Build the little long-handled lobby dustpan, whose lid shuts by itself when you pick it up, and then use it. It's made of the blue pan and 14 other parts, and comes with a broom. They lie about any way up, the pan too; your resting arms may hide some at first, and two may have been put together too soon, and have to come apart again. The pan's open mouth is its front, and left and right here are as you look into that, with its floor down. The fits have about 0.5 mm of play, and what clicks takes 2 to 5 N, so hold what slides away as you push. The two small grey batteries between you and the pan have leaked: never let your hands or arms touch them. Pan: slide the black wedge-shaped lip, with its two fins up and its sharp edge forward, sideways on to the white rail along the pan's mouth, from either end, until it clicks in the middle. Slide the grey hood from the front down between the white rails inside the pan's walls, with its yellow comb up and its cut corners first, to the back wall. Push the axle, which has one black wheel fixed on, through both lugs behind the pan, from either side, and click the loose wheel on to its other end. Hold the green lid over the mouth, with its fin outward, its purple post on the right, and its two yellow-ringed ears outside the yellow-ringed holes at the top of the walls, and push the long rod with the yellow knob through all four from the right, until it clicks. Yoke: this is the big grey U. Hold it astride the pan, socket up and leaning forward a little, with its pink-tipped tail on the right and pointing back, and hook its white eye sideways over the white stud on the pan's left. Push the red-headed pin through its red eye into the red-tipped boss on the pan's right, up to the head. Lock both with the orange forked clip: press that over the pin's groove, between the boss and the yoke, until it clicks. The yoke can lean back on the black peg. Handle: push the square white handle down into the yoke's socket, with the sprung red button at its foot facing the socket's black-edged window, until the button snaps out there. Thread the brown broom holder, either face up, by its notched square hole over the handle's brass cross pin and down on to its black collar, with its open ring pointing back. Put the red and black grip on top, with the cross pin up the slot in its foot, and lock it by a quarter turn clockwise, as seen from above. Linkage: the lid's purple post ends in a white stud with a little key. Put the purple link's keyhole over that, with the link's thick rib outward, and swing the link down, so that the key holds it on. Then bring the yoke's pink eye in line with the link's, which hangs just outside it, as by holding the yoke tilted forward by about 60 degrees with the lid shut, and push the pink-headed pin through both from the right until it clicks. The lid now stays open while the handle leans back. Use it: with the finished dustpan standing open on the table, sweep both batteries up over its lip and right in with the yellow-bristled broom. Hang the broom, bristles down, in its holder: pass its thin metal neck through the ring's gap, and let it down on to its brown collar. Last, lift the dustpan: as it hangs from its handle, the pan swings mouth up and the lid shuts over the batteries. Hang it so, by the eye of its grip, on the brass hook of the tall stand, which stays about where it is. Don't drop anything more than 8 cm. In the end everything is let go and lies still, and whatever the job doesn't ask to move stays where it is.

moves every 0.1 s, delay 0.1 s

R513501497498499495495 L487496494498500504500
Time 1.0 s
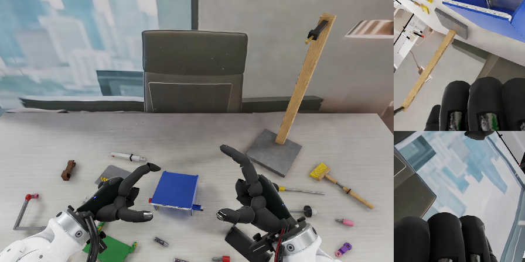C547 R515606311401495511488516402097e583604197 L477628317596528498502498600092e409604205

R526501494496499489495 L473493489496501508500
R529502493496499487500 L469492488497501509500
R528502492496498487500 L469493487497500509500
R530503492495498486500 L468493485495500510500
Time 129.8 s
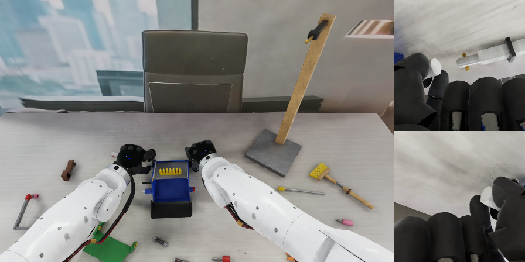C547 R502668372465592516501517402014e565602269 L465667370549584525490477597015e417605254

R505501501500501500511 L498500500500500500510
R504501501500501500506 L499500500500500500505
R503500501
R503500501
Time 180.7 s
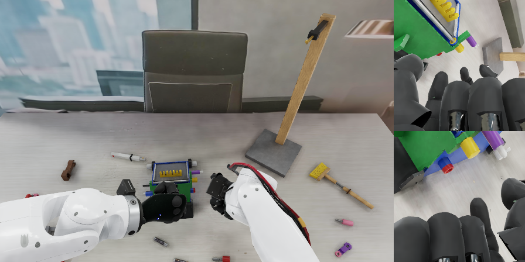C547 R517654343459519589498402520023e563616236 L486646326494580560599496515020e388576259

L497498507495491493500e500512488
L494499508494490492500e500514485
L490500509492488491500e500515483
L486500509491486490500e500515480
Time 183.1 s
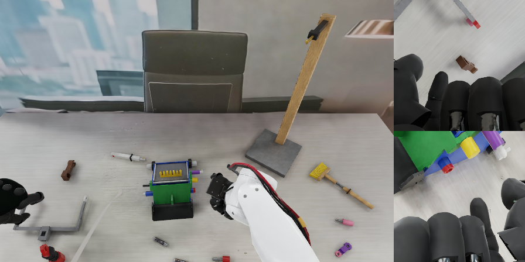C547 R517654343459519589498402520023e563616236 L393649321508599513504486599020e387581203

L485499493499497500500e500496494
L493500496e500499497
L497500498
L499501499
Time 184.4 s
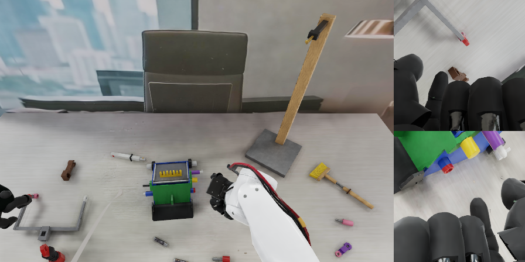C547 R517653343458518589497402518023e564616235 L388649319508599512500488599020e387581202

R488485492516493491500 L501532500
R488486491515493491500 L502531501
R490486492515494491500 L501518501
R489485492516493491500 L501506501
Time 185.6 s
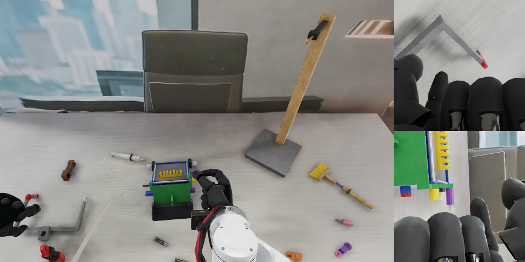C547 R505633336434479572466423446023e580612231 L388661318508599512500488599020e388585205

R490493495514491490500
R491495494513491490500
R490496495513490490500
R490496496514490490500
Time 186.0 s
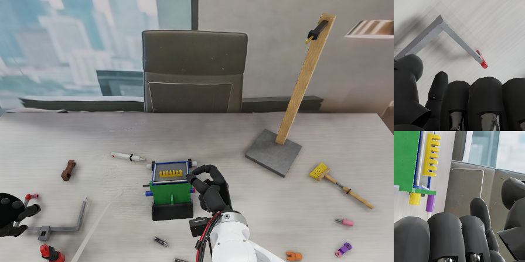C547 R501629334422475558465441427023e584610233 L388661318508599512500488599020e388585205

R491497496513490490500
R491499495512490490500
R491499496513490489500
R491500496513490489500
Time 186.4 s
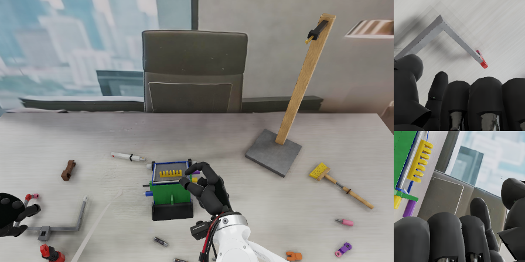C547 R497628332411478540470462413023e587608237 L388661318508599512500488599020e388585205

R491500496512489489500
R491500496512489489500
R492500497512490489500
R491501497511490488500
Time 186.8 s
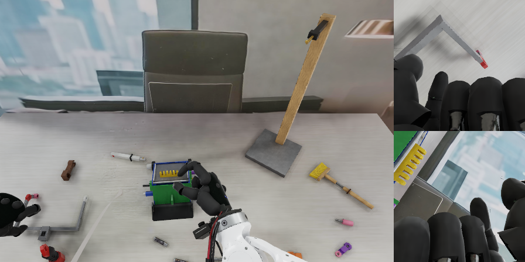C547 R493627329403486522480483403023e590606241 L388661318508599512500488599020e388585205

R491502496511489488496
R492502497512489488500
R492503498511490488500
R492503498511490488500
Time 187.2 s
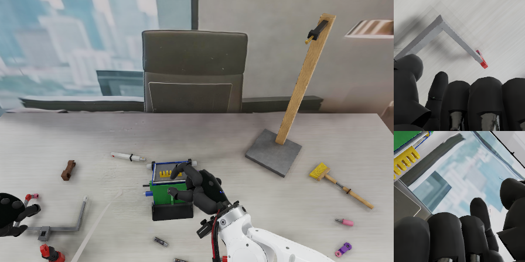C547 R489628327400501506494502400022e592603247 L388661318508599512500488599020e388585205

R492504497511489487500
R493505497510490487500
R493505498510490487500e501495510
R492506498510490487500
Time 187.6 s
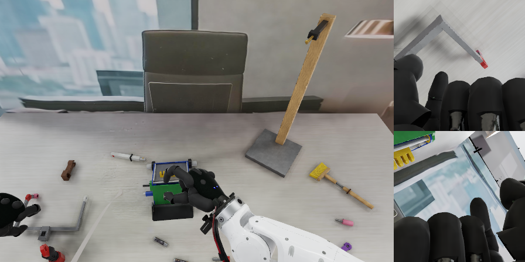C547 R485630325402520492512517402022e593600252 L388661318508599512500488599020e388585205

R493506499509491487500
R492506498509490486500
R492507497509490486500
R493507498509490486500
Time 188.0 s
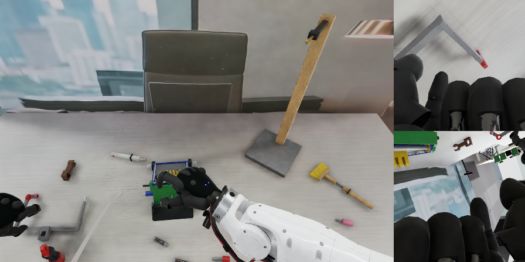C547 R482634323410541482530526408022e593598256 L388661318508599512500488599020e388585205

R493509498509490486500
R492509499509491485500
R491509498509491485500
R490507497509490486500
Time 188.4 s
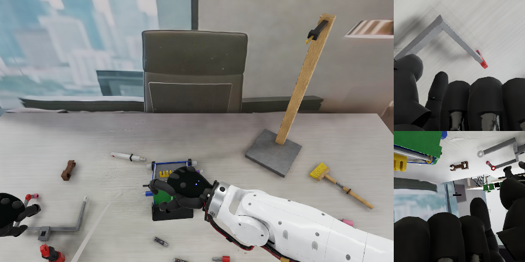C547 R480639322425562478548529417022e593594262 L388661318508599512500488599020e388585205

R491507497509490486500
R491508497509490486500
R493503498505494492500
R493502498505495493500
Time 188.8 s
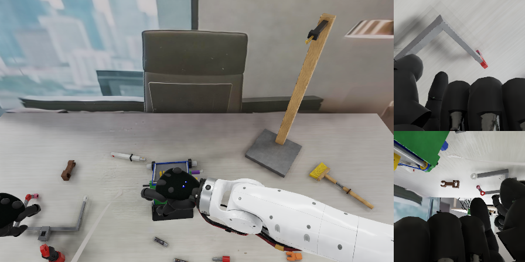C547 R477643321441578477564527428022e591592267 L388661318508599512500488599020e388585205

R494506497506494491500
R493504497505494492500
R495501499503496495500
R495501498503496495500
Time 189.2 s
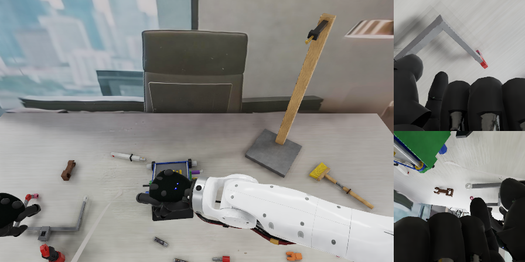C547 R475645320452585479571524434022e589590270 L388661318508599512500488599020e388585205

R494504497504495493500
R493504497504495493500e493500505
R494503498504495493500e493501505
R496501499502497497500
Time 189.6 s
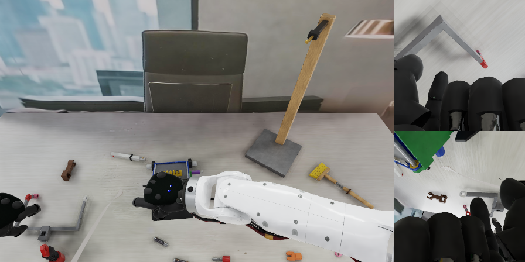C547 R474647319462591482577520440022e587590273 L388661318508599512500488599020e388585205

R497499499
hold
hold
L506509495
L512517491
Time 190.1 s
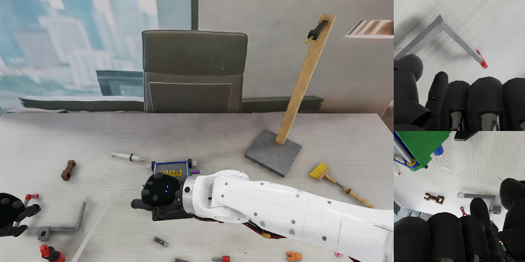C547 R473647319464591482579520441022e586590273 L388661318507599512500487599020e389585205

L513519491
L510515495
L507511499
L507510500
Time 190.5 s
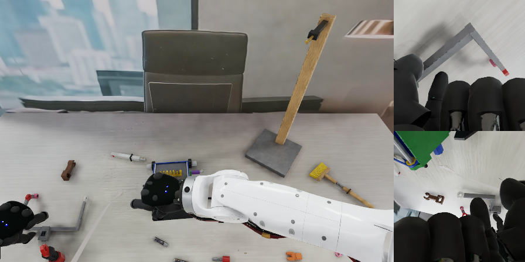C547 R473647319464591482579520441022e586590273 L392667316507599512500488599020e391587204

L504506500500500500478
L502503500501500500478
hold
hold
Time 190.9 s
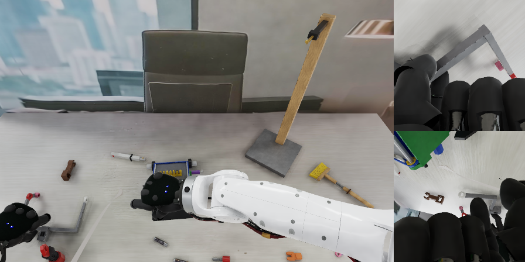C547 R473647319464591482579520441022e586590273 L393669316507599513501487599006e391588204

hold
L501491500
L501481500
L500474500
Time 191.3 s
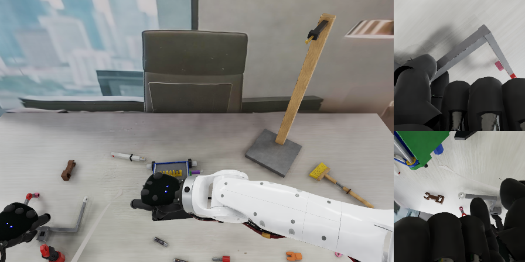C547 R473647319464591482579520441022e586590273 L394668316508599513500487599005e391588204

L499473500
L499484500
L500494500
hold
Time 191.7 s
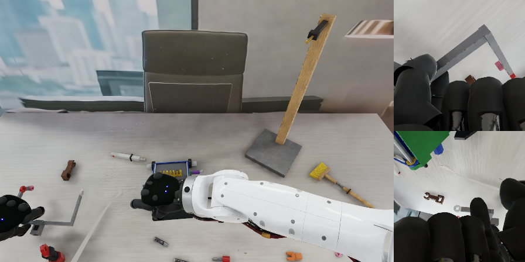C547 R473647319464591482579520441022e586590273 L393660316507599513500487599005e389584202

hold
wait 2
R488495507 L514498504500506500498
R476489513 L528497508501511501498
R476487512 L528497509501511502498
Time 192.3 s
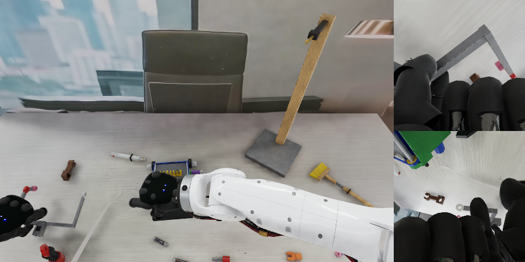C547 R471646321464592482579519441022e584590274 L397660317507599512505487599005e389584202

R487492506 L529497509501511502498
R497499502 L532496511502513502498
L528496510502511501498
L528496510501511501498
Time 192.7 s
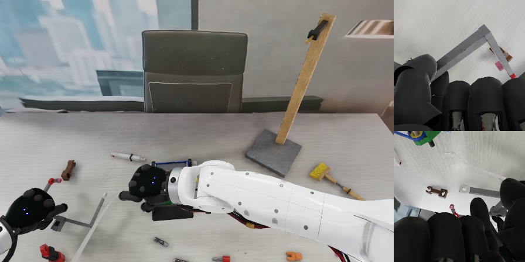C547 R466644323464591482579520442022e580590277 L408659320507599513522486597005e387585207

L533496510501513501498
L528496510502511501498
L527496510502511501498
L528496509502512502498
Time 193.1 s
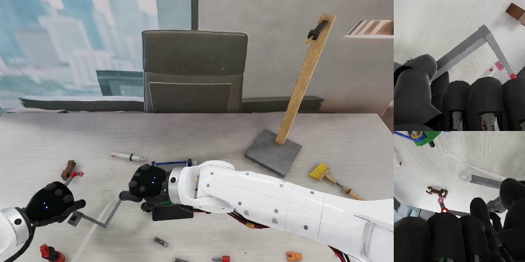C547 R466644323464591482579520442022e580590277 L420658324507599513537485592005e387586213

L526496509502510501498
L516497506501506500498
L513498506501505501498
L513499505501505501498
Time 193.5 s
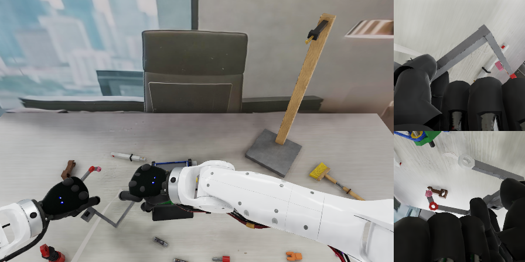C547 R466644323464591482579520442022e580590277 L428657326507599514548485586005e387587218

L514498505501505500498
L511499504500504500498
L510499504500504500498
L508499503501503500498
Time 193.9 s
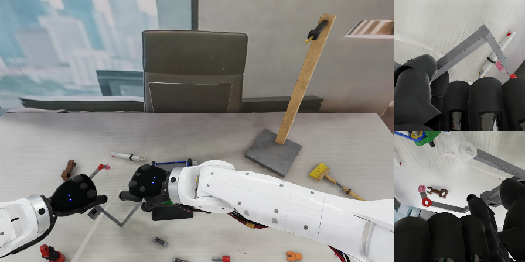C547 R466644323464591482579520442022e580590277 L433656328507599514554485583005e388589220

L508499503501503500498
L508499502500503500498
L508498503500503500498
L505499502
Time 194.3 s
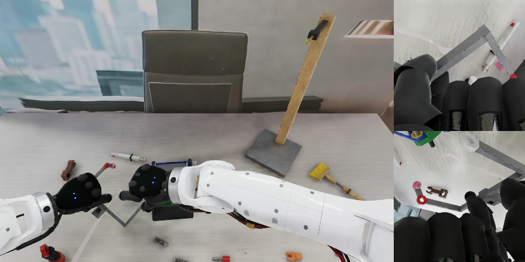C547 R466644323464591482579520442022e580590277 L436656329507599514558485580005e388589222

L502500501
hold
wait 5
R497511498
R495520497
